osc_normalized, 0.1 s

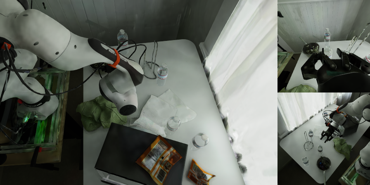R 452 130 207, -5 91 -41, 100 3 -6, 57. Camera 486 -444 1005, 4 45 -89, 100 -7 1

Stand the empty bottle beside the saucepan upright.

[0.000, 0.000, 0.000, 0.000, 0.000, 0.000, -0.32]
